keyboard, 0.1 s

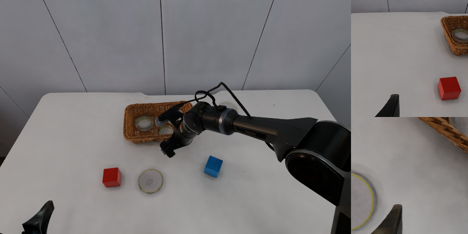R 8 577 367, -22 94 26, 74 -1 68, 99. L -290 384 98, -3 50 87, 100 0 3, 100. Camera 688, 0 77 64, 100 0 0

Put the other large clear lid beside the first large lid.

R> d11 w10 e2
